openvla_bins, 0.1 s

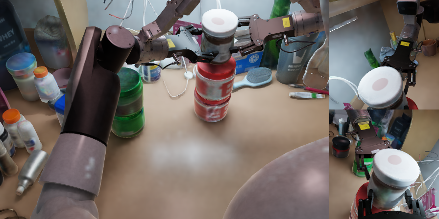R 170 -176 805, -94 15 30, -2 -92 39, 61. L 97 -160 795, 78 -19 60, 45 83 -33, 64. Camera 726, -1 -68 -73

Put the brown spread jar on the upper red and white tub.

129 131 128 129 128 129 207 129 130 128 129 127 127 195
